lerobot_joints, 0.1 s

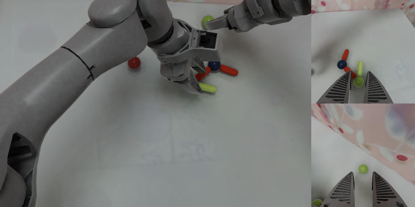R joints 19 -31 -74 -66 73 -64 -2, 674 -133 72, 33 20 -92, 52 -86 0, 54. L joints -13 23 79 -68 -14 20 -67, 516 -65 62, -14 -48 -87, -96 26 0, 45. Camera 285 132 799, 23 -11 -97, -8 -99 9
{"right_j1.pos": 18.8, "right_j2.pos": -31.3, "right_j3.pos": -73.6, "right_j4.pos": -65.5, "right_j5.pos": 72.9, "right_j6.pos": -64.2, "right_j7.pos": -1.7, "right_grip.pos": 45, "left_j1.pos": -13.4, "left_j2.pos": 23.0, "left_j3.pos": 78.6, "left_j4.pos": -67.7, "left_j5.pos": -13.7, "left_j6.pos": 19.7, "left_j7.pos": -67.1, "left_grip.pos": 37}

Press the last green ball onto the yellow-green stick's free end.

{"right_j1.pos": 19.5, "right_j2.pos": -30.7, "right_j3.pos": -75.6, "right_j4.pos": -63.9, "right_j5.pos": 75.8, "right_j6.pos": -62.7, "right_j7.pos": -3.4, "right_grip.pos": 47, "left_j1.pos": -16.9, "left_j2.pos": 22.0, "left_j3.pos": 83.5, "left_j4.pos": -66.2, "left_j5.pos": -17.2, "left_j6.pos": 18.7, "left_j7.pos": -65.8, "left_grip.pos": 38}
